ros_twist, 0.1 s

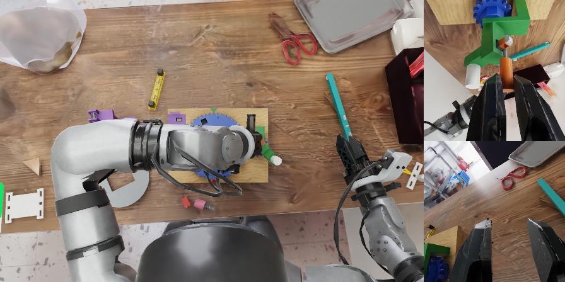R 245 -282 129, 96 15 -22, 1 -84 -54, 30. L 239 -88 177, 22 -52 -82, 95 -7 30, 11. Camera 106 9 737, 24 -1 -97, -5 -100 0

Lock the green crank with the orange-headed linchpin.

right_twist: {linear: {x: 0.000, y: 0.000, z: 0.000}, angular: {x: 0.00, y: 0.00, z: 0.00}}
right_gripper: {position: 0.031}
left_twist: {linear: {x: -0.003, y: 0.002, z: -0.013}, angular: {x: 0.00, y: 0.00, z: 0.00}}
left_gripper: {position: 0.000}
